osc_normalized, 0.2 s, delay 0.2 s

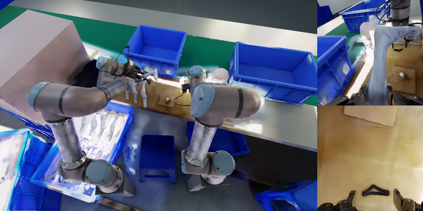R 499 -275 37, -2 -10 -99, 99 -13 0, 65. L 615 74 197, 13 -79 -60, -98 -2 -18, 36. Camera -180 22 1066, 53 -3 -85, -7 -100 -1

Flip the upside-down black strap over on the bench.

[0.008, -0.016, -0.023, -0.001, -0.003, -0.028, -0.49, 0.002, -0.002, -0.005, 0.000, 0.000, 0.000, 0.54]
